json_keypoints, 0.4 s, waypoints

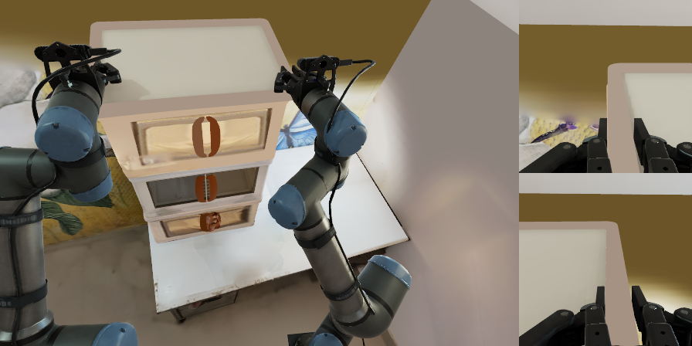R 612 -191 907, 96 17 -23, 18 -98 3, 26. L 598 284 903, 96 17 -24, 18 -98 3, 25. Camera -12 3 1342, 56 -16 -81, -9 -99 13
{"right": {"points": [497.2, -210.4, 934.7, 608.3, -168.0, 906.5, 616.4, -213.1, 907.9]}, "left": {"points": [483.1, 263.8, 931.4, 602.0, 261.7, 903.7, 593.9, 306.3, 902.4]}}

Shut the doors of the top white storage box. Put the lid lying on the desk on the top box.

{"right": {"points": [510.2, -207.6, 925.7, 623.6, -178.0, 898.1, 627.1, -197.7, 898.7]}, "left": {"points": [494.1, 267.0, 922.6, 610.8, 277.3, 894.7, 607.2, 297.0, 894.2]}}
